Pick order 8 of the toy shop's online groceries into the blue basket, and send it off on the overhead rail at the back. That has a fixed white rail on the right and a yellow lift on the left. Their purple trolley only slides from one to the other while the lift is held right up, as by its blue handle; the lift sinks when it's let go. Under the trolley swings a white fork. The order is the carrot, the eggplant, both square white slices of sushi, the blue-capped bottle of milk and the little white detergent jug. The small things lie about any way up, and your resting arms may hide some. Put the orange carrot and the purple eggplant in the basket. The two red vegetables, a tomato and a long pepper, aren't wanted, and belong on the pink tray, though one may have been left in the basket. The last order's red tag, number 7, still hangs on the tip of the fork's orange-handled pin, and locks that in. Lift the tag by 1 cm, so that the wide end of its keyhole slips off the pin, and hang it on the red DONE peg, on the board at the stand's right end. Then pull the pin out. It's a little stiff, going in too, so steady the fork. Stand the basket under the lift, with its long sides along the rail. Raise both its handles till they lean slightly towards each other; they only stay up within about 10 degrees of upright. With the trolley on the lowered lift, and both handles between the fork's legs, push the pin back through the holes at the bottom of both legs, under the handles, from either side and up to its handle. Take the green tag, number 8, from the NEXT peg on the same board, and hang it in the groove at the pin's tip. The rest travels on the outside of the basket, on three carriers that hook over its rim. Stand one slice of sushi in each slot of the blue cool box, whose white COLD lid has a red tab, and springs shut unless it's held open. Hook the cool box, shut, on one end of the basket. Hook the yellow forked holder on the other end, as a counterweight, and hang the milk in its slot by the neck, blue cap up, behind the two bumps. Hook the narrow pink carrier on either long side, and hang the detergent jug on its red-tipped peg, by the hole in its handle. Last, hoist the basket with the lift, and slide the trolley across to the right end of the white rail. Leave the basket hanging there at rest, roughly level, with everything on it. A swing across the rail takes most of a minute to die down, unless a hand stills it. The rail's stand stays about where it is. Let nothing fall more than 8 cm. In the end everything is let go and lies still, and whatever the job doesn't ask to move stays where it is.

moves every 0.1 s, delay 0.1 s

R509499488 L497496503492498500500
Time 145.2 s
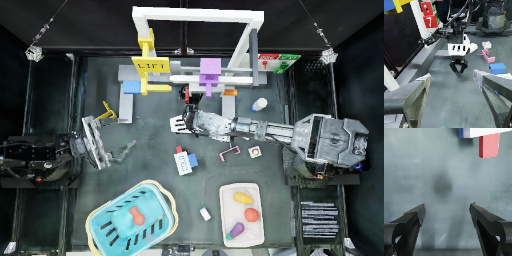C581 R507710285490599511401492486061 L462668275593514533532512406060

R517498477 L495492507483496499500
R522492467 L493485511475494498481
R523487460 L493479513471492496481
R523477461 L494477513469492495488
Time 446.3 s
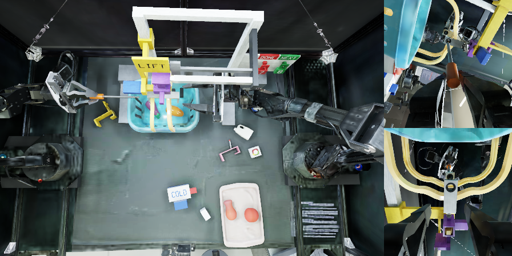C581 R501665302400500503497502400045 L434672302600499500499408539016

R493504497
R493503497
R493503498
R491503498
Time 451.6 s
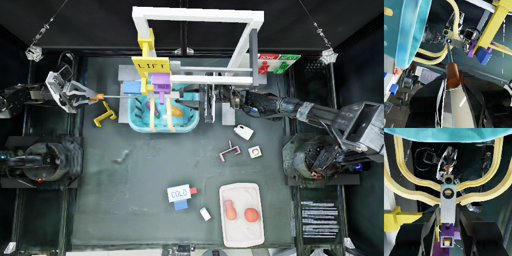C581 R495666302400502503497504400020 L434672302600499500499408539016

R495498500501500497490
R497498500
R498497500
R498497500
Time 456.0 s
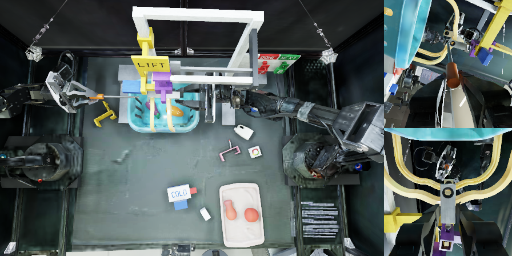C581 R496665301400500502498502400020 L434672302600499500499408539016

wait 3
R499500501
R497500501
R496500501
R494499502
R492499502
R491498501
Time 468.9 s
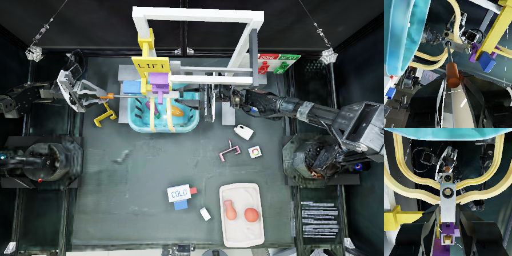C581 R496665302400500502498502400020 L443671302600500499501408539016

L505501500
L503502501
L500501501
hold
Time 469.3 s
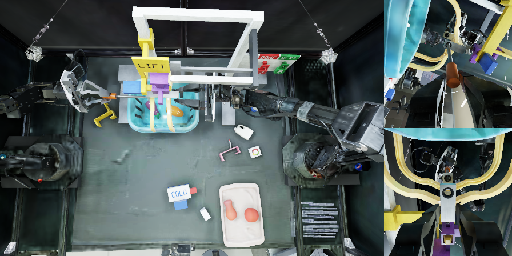C581 R496665302400500502498502400020 L444671302600500499501408539016

hold
L506501500
L513502500
L517502499
L518502500
L518502500
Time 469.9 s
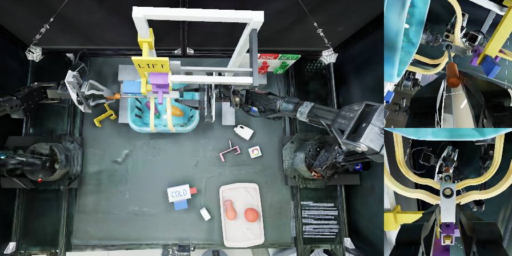C581 R496665302400500502498502400020 L449671302600501500501408539016

L518501500
L512501500
L511501500
L511502501
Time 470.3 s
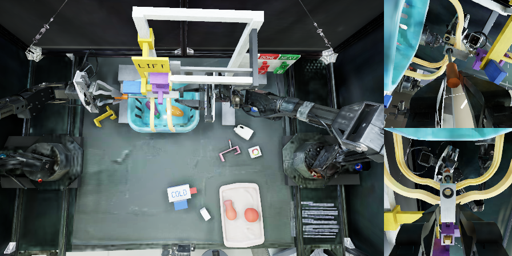C581 R496665302400500502498502400020 L454671302600501500501408539016

L512502500
L508501500
L507501501
L507501500
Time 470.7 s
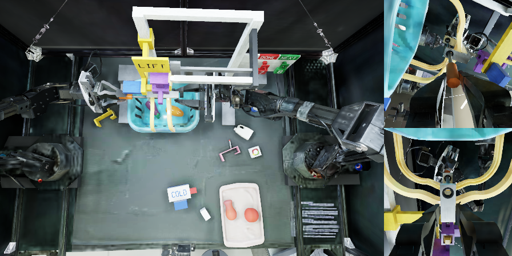C581 R496665302400500502498502400020 L457671302600501500501408539016

L509501501
L509501501
L507501500
L504501501
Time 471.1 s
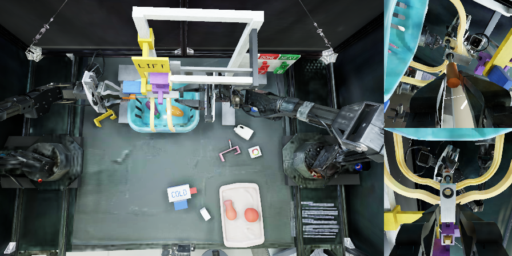C581 R496665302400500502498502400020 L459671302600501500501408539016

L502502501
hold
hold
hold
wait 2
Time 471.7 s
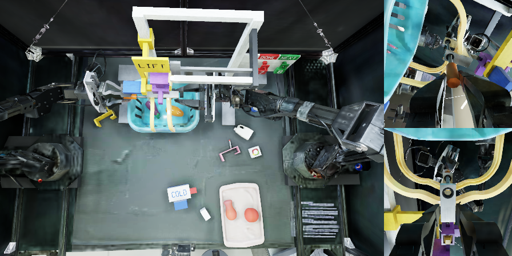C581 R496665302400500502498502400020 L460671302600501499501408539016

hold
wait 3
L501500500
L502501500
L503500501
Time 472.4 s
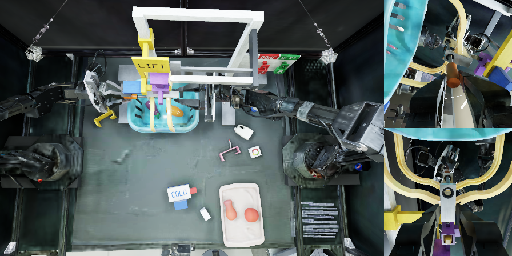C581 R496665302400500502498502400020 L460671302600500499501408539016

L503500501500499501490
L504501500
L505500500
L506500500
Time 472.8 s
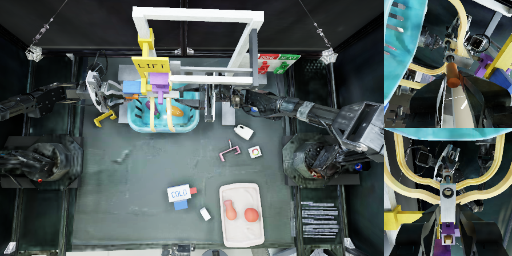C581 R496665302400500503497502400020 L462672302600501500501408539016

L506500501
L506501499
L506501500
L506501500
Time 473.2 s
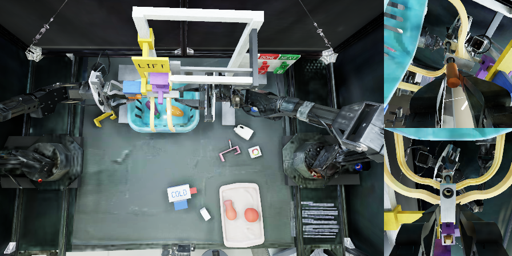C581 R496665302400500503497502400020 L464672302600501500501408539016

L506500500
L505501499
L502501500
hold
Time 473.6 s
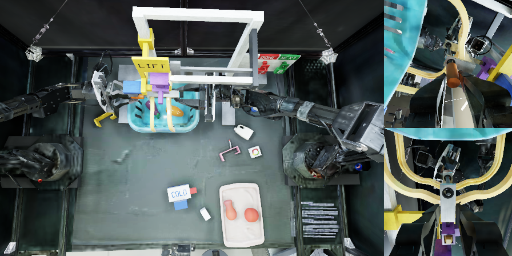C581 R496665302400500503497502400020 L465672302600501500501408539016

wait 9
R498499500
R497500501
R496499501
R494498501
R493499501
R492499501
R493499500
R494500500
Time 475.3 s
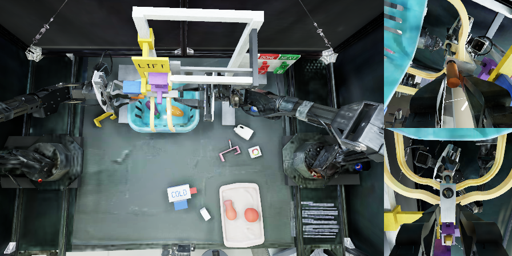C581 R495665302400500502498503400020 L465672302600501500501408539015

R495498500
R495499500
R495499501
R496499501
R496498501
R496499500
R496499500
R496499500
R496499500
R496498500
R496498500
R496499500
R496499500
R496499500
R496499500
R496499500
R496498501
R496499500
R496499500
R496498501
R496499501
R496499500
R496499500
R496498500
R496499501
R496499500
R496499500
R496499500
R498500501500501500490 L502500500
R500500501 L503500501
L504501499
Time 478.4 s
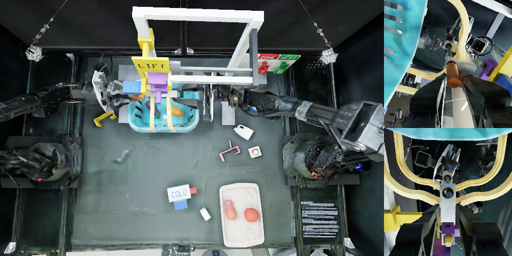C581 R494665302400500502498504400020 L465672303600501500501408539015

L506500499
L506500500
L505500499
L503500500
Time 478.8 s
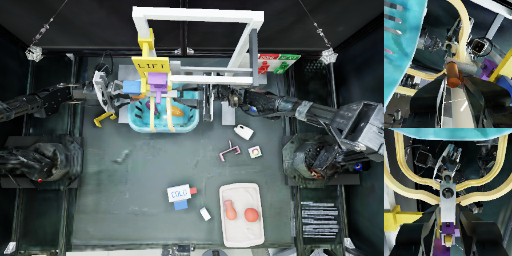C581 R494665302400500503497504400020 L466672303600501501501408540015

L503501499
L503501499
L503501499
L503501499
L502500500
L502501499
L502500499
L502500500
L502500500
L502500499
L502500500
R503501501500500499525 L500500500
R505500501500500500525 L499500500
R506499501500501500518 L498499500500500500490
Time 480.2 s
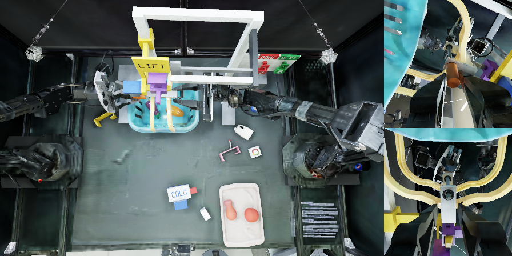C581 R495666302400502502498504400041 L467672303600501501501408540015

R505497502
R504495504
R504493503
R504493503
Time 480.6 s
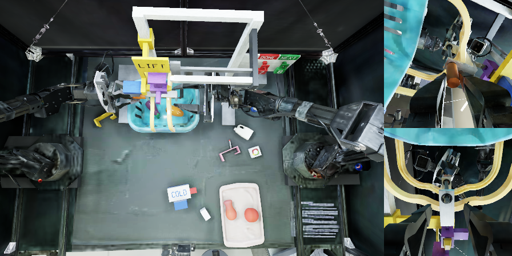C581 R495667302400503502498503400043 L467672302600501500501408540015

R503492503
R503492503
R503492503
R503492503
R503493504
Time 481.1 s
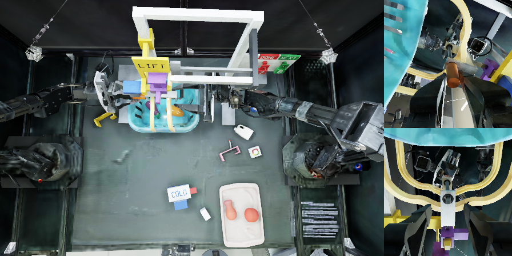C581 R495667302400503503498503400043 L466672302600501500501408539015

R503493503
R503493503
R503493503
R503493503
R503493502
R502495502
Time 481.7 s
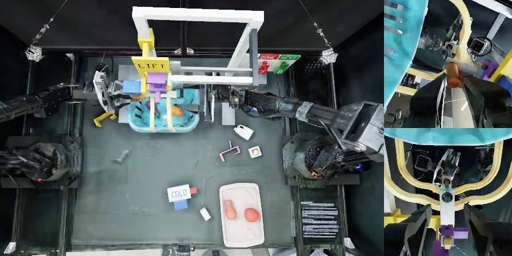C581 R495666302400502503497503400043 L466672302600502500501408540015

R502496503
R501497502
R501497502
R501498502
R501497502
R501497503
R501498502
hold
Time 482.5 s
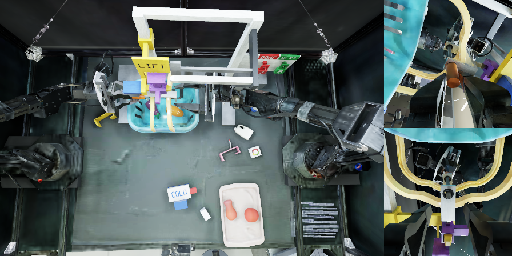C581 R496665302400501503497503400043 L466672302600502500501408540015

hold
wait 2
R508500500
R516501499
R528504500499503503500
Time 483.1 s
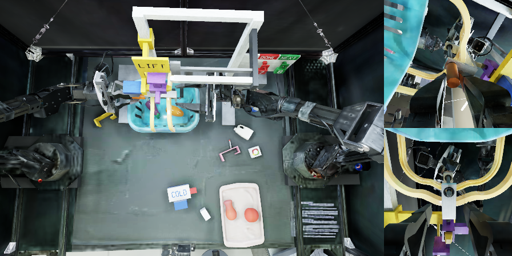C581 R497665302400501503497503400043 L466672302600502500501408540015

R534506500498506505500
R532501503496515511500
R529495507494523515500
R532493512493529515500
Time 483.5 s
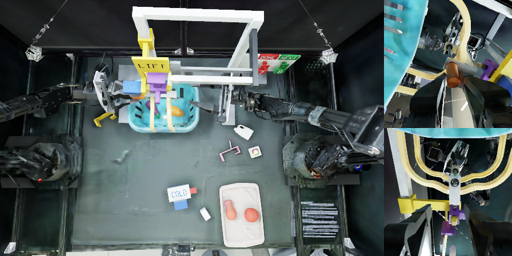C581 R510664305403489520479500402043 L466672302600502500501408540015

R536493513493530513500
R547496521492532509500
R555498525492533506500
R562502524492533502500
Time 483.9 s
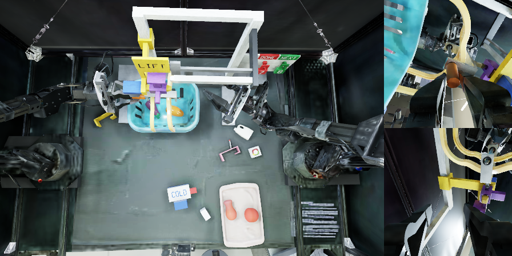C581 R523661311417480552449490415043 L466672302600502500501408540015

R565506522492533499500
R557511515492527497500
R549515510492523496500
R536516505494516495500
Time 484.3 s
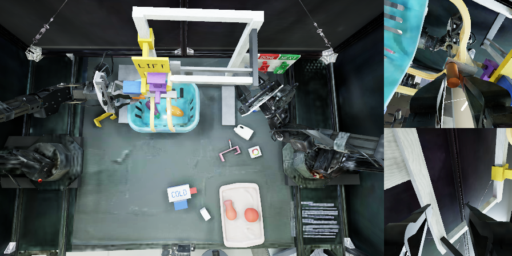C581 R547661320447485584418484445043 L466672302600502500501408540015

R526514502495512495500
R513510500497506497500
R503508498498501498500
R497507497
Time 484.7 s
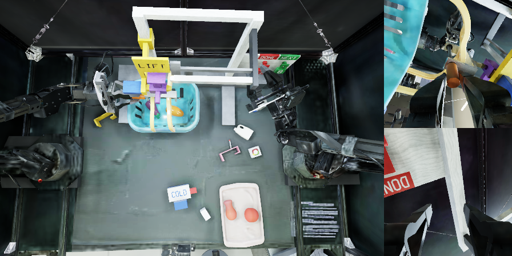C581 R555663322457489590412484456043 L466672302600502500501408540015

R496506497499498498500
R496507497499498498500
R496506497499498497500
R496506497499498497500
R496506497
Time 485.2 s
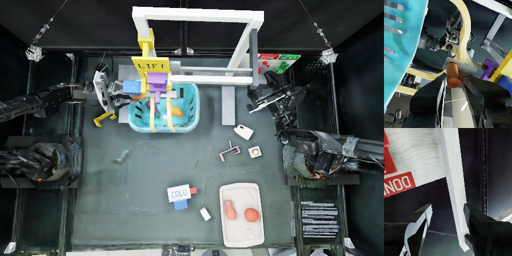C581 R555663322457490590412484456043 L466672302600502500501408540015

R496507497
R495507497
R495507497
R496507498
R495507497
R495506497
R495507497
R495506497
R495506497
R495506497
R495506497
R495506497
R496506498
R495506498
R496506498
R496506498
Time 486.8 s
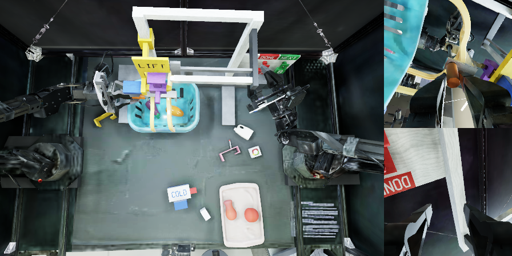C581 R555663321457490590412484456043 L466672302600502500501408540015

R496506498
R496506498
R496505498
R496506498
R497505498
R497504498
R498504499
R498504499
R498504499
R498504499
R498505499
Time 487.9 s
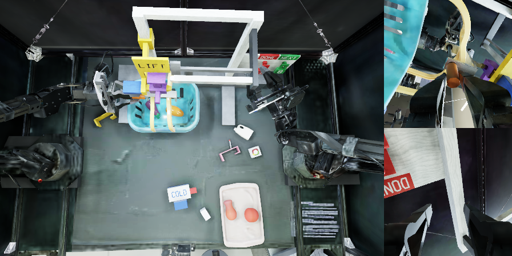C581 R554664321456491589412485455043 L466672302600502500501408540015

R498502499
R498502499
R506505499499503499500
R515509499498507497500
R527513499496512495500
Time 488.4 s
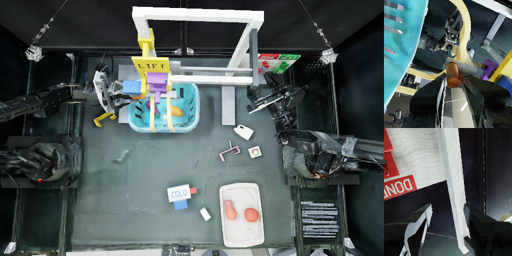C581 R557665321459492591410486458043 L466672302600502500501408540015

R537515499495516494500
R549521496493521492500
R558527493491524490500
R557529493491523490500
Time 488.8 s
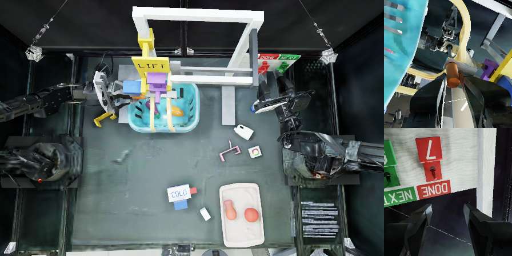C581 R572672320481503598402493482043 L466672302600502500501408540015

R553530496491521490500
R535521508494513493500
R519514519496507495500
R510508517498503497500
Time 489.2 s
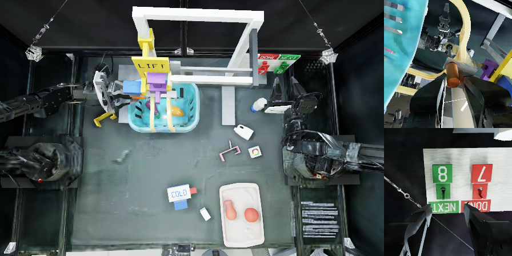C581 R586680322500511599400501499043 L466672302600502500501408540015

R503504509
R497500502
R498500501
R498500501
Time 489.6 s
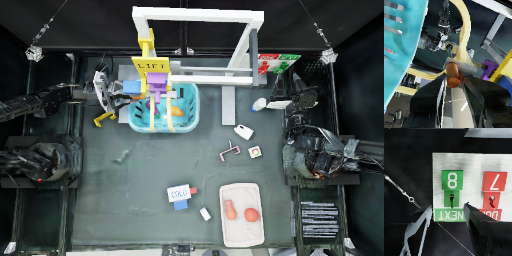C581 R587681324501512599400503500043 L466672302600502500501408540015

R498500501
R498500501
R498500502
R498499502
R498500501
R498500501
R498499501
hold
R498499502
R499501509502501501500
R498501515503501501500
R500500517503501501500
R499500515503500501500
R498500513
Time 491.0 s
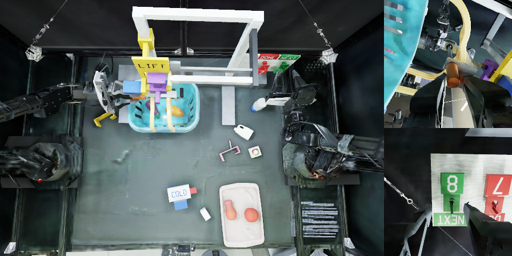C581 R587682328501510600400503501043 L466672302600502500501408540015

R499499512
R498499511502501500500
R498499510
R499499510
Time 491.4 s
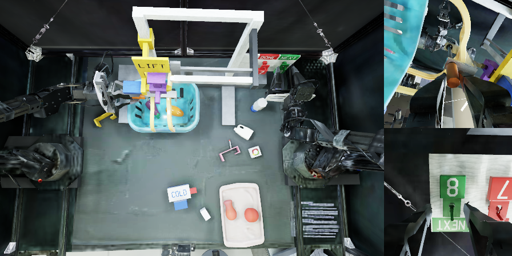C581 R587682331501508600400504501043 L466672302600502500501408540015

R499498511
R499498508
R499498505
R499499503
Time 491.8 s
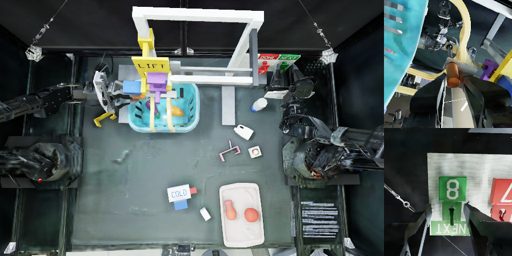C581 R587682333502508600400504501043 L466672302600502500501408540015

R499499503
R500499503
R499499502
R499499502
R499499502
R499499502
R500499503
R500498502
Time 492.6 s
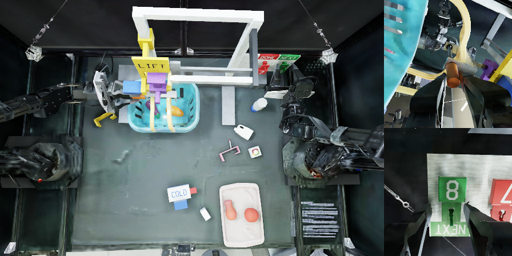C581 R587682333501508600400504501043 L466672302600502500501408540015

R499498502
hold
R500499502
R500499502
hold
R499499501
R499499501
R500499501
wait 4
R500498501
hold
R500500500500500500460
R500500500500500500460
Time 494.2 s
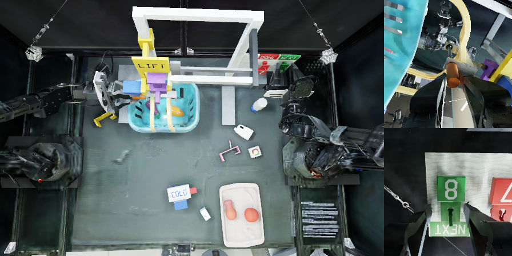C581 R586682334502508600400503501030 L466672302600502500501408540015

R500500500500500500470
R502500500500500500476
R502500500500501500476
R503500500500501500476
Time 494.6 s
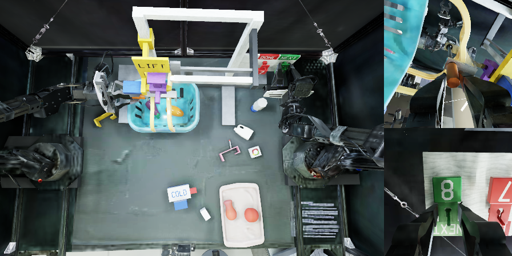C581 R586682334501507600400502500024 L466672302600502500501408540015

R503501500
R502500500
R502500500
R502500500
R502500500
R502500500
R502500500
R502500500
R502500500
hold
R502500500
R502500500
R502500500
R502496499
R502493498
R502491494
R502492490
R502493484
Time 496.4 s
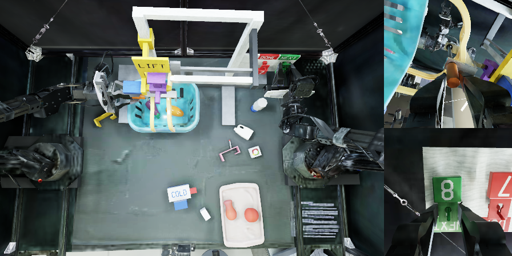C581 R586679333502507600400502502024 L466672302600502500501408540015

R501496480
R494495470500495499490
R486493462500490499490
R466492460500479499490
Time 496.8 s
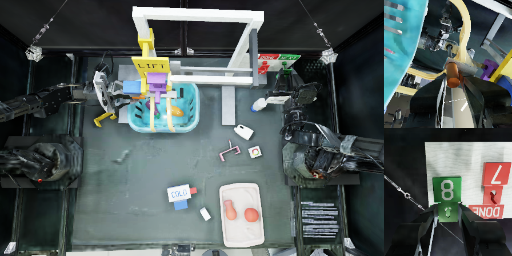C581 R584677324498507600400501498024 L466672302600502500501408540015

R452493462500470499490
R445496468500465498490
R442497473500464498490
R441500480500463497490
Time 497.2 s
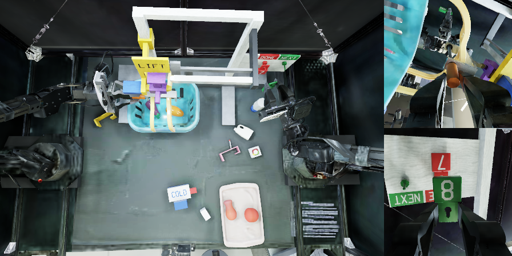C581 R565674313461506592408501461024 L466672302600502500501408540015

R443501486500463498490
R444502492501464498490
R442502494502463497490
R440500492503462497490
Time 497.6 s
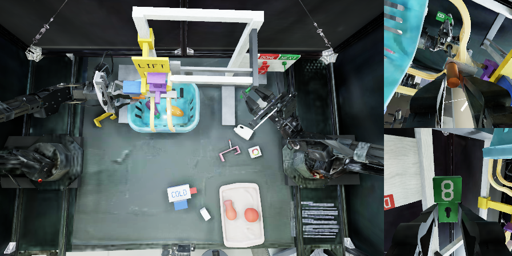C581 R546674310426507567433499426024 L466672302600502500501408540015

R440500492503462497490
R440498488503462498490
R441495485503463499490
R444493482503467499490
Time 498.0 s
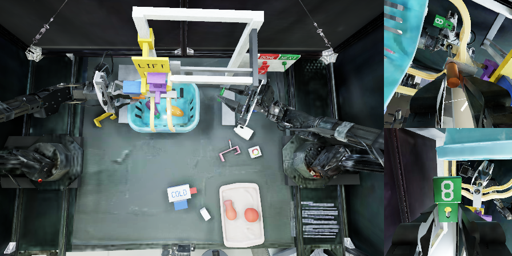C581 R527674307406507534466500406024 L466672302600502500501408540015

R446491482503471500490
R456493488502481500490
R464494492502489500490
R478495494501495500490
